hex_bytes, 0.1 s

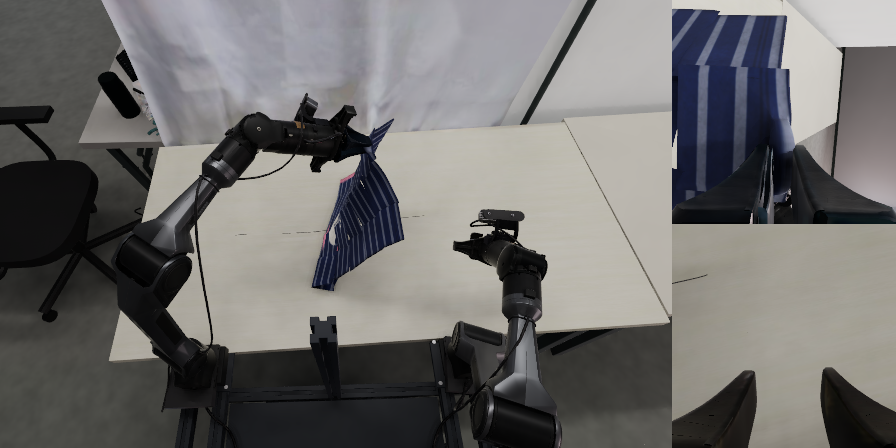R 323 763 397, 8 80 60, 99 1 -15, 36. L 39 546 509, 86 43 28, 44 -90 4, 11. Camera 939, -2 86 51, 100 2 0

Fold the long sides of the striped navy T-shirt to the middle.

800800800800800800A2F7D886E8857CA7FB7EDFFF
